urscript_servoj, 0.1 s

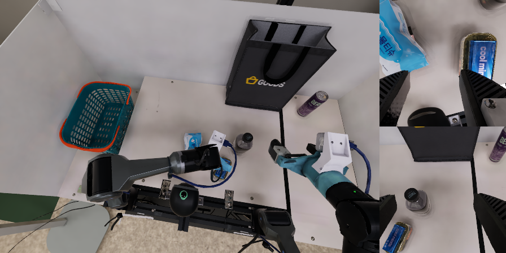R joints 6 42 -66 -1 71 7, 207 -264 458, 74 8 -66, 5 -100 -6, 94. L joints -69 98 -80 11 68 -54, 177 -32 262, 23 -7 -97, -30 -95 0, 58. Camera 1 15 947, 41 7 -91, 16 -99 0
servoj([0.1094, 0.7330, -1.1521, -0.0192, 1.2312, 0.1273]) # right
rq_move(0) # right
servoj([-1.2112, 1.7157, -1.3890, 0.1956, 1.1878, -0.9435]) # left
rq_move(99) # left

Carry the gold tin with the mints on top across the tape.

servoj([0.1613, 0.7751, -1.1290, -0.0370, 1.2280, 0.2164]) # right
servoj([-1.1673, 1.6276, -1.2921, 0.2061, 1.1691, -0.8915]) # left
rq_move(97) # left
